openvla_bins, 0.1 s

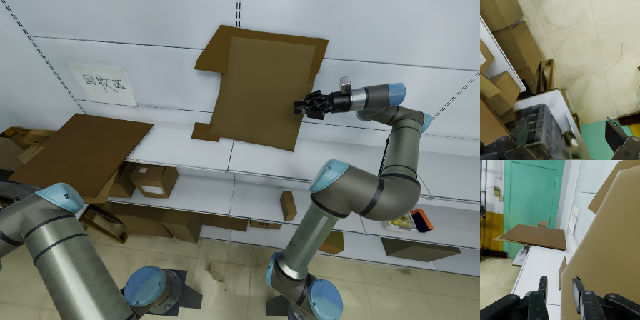R 219 -200 690, -95 4 30, 13 -84 53, 31. L -671 195 533, -44 39 81, -46 68 -57, 87. Camera 1184, 3 -65 -76

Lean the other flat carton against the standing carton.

124 130 129 130 129 127 91 128 128 128 128 128 128 254
